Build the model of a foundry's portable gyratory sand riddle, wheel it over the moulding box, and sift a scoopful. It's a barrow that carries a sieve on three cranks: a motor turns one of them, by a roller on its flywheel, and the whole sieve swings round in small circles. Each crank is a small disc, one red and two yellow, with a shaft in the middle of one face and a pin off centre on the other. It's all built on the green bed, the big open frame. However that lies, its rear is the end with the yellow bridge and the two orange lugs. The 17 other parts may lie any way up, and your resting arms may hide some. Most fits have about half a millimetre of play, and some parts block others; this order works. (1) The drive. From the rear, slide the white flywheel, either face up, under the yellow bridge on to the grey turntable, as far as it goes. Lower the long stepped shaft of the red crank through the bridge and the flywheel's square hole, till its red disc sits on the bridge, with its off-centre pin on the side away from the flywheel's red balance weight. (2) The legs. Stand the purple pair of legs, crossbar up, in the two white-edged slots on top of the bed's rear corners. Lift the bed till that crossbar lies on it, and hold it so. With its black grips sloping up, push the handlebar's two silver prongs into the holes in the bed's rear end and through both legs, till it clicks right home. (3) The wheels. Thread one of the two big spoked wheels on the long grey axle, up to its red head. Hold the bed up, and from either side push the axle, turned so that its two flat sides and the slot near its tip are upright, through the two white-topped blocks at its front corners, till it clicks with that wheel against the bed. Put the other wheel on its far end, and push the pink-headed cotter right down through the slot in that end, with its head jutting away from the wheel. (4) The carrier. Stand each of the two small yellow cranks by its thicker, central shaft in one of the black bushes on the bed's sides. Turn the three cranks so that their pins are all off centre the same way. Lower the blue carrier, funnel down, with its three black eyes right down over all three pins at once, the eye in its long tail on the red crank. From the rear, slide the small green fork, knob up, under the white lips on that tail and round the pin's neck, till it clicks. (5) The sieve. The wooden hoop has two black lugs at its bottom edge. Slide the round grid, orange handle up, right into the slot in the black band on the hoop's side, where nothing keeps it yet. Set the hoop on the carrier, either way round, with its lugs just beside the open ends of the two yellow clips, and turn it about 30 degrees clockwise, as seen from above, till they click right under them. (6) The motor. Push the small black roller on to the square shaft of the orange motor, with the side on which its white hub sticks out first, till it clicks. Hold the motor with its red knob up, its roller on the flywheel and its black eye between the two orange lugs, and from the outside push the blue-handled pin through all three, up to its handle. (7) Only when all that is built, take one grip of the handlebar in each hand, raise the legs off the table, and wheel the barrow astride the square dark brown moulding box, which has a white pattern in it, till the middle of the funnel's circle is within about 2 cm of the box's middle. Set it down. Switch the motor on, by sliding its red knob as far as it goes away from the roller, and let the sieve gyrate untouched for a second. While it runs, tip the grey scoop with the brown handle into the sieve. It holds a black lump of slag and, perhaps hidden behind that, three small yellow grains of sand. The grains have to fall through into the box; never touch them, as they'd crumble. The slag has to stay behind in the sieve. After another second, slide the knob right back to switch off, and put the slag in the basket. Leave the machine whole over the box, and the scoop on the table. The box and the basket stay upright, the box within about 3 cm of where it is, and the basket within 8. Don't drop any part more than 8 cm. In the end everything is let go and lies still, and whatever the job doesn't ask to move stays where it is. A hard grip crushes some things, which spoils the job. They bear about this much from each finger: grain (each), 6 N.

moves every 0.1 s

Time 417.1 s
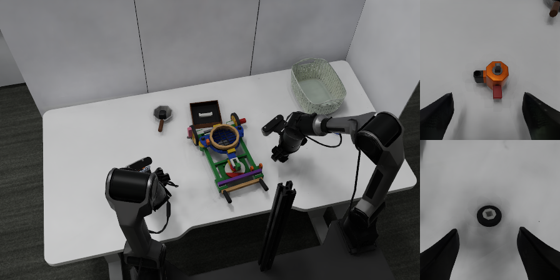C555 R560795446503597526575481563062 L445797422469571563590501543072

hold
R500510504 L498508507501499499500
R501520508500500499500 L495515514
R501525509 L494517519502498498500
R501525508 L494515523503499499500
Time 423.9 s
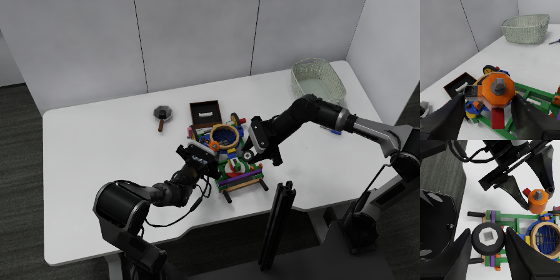C555 R523750412443582492462482591035 L499765431541532586583527451048

R489495489499490502490 L539497478495514493490
R493501494499495500490 L540497478495514493490
R496505498 L538497479495514493490
R497505499 L527497485496510495490
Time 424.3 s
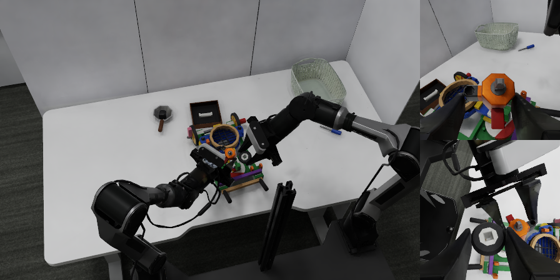C555 R521747410442580488455481587035 L512764424557533575575517436048

R498505499 L523499487497508496490
R498505499 L521500488497508496490
R498504500 L520500489497507496490
R499503500 L518500490497507497490
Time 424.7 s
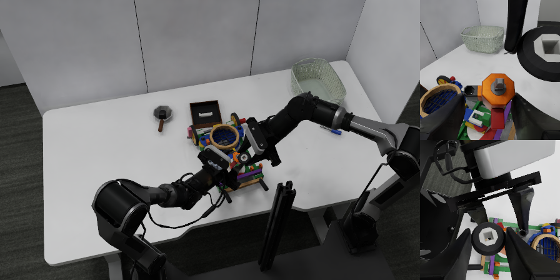C555 R521748410443581487455482587035 L518764421563533570571512431048

L516500491498506498490
L514501492498505498490
L513501493499504498490
L512501494499504498490
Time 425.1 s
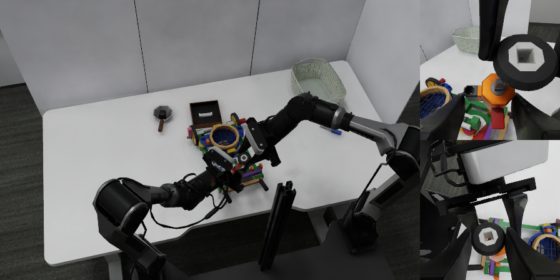C555 R521749410443581487455483587035 L521764419566534567568509428048

L512500494499504498490
L511499495499504497490
L509499496500503498490
L507499498
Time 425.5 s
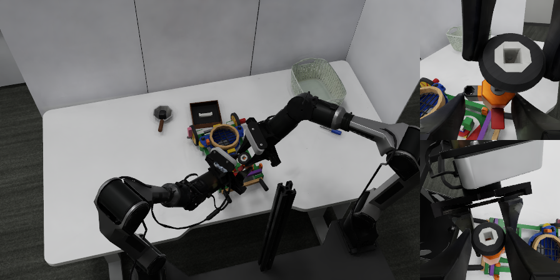C555 R521749410443581487455483587035 L523764417568534565566508426048

L505498499
L505498499
L504498499
L504498499
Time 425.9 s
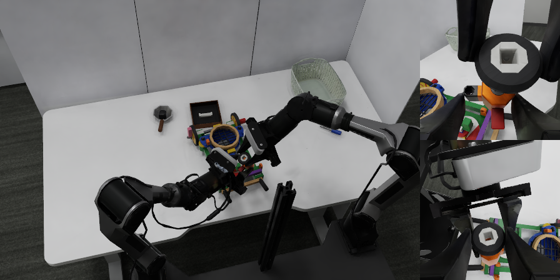C555 R521749410443581487455483587035 L524764417569534564566508425048

L503498500
L503498500
L502499499
hold
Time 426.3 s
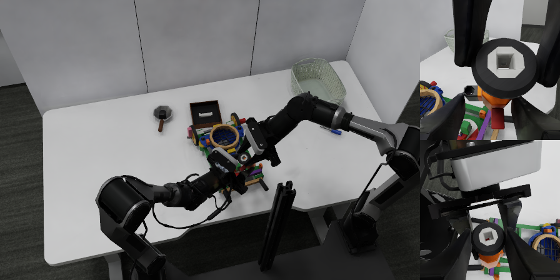C555 R521749410443581487455483587035 L525764417569533564566508425048

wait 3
R501502501
R502504502501500501490
R503506503
R503507504502499501490
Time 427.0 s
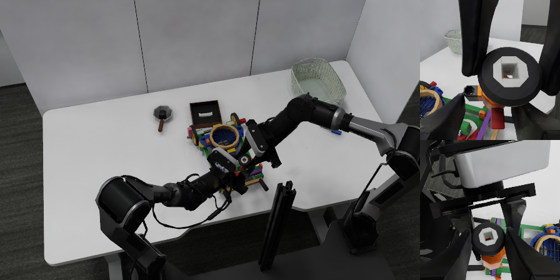C555 R521750409443581485453483587035 L525764417569533564566507425048

R502503505
R501500505
R500499504
R500499504
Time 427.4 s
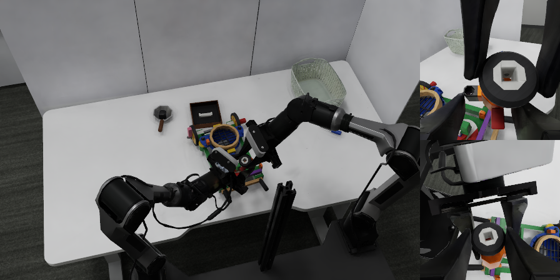C555 R522751409443581485453482586035 L525764417569533564566507425048

R500499504
R501499504
R501499503
R501499502
